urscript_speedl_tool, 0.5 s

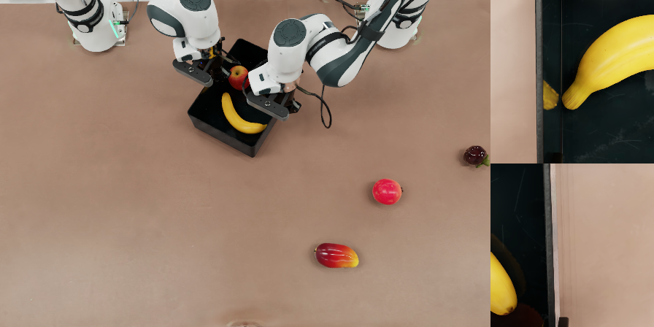R -118 955 629, 2 100 3, -86 0 51, 6. L 82 953 512, -1 100 -1, -86 -1 50, 5. Camera 1031, -2 94 34, 100 2 0

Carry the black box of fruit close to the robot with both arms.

speedl(in_tool([0.001, 0.001, 0.000, -0.01, 0.01, 0.00]), a=5) # right
rq_move(255) # right
speedl(in_tool([0.001, 0.000, 0.002, 0.00, 0.00, 0.00]), a=5) # left
rq_move(254) # left
